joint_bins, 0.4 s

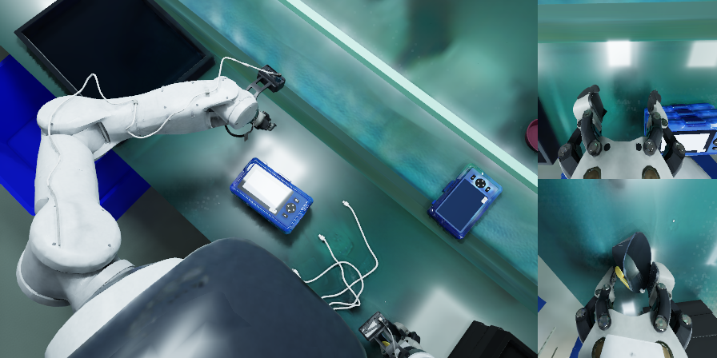R joints -40 -2 6 -116 -62 -30 32, 259 -355 17, 13 16 -98, 99 -11 12, 56. L joints 43 -35 -35 -98 22 34 -61, 471 304 101, 37 -1 -93, 0 -100 0, 77. Camera 182 16 1020, 18 16 -97, 67 -75 0

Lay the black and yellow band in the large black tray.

128 128 128 128 127 129 127 33 128 128 128 128 128 128 128 166
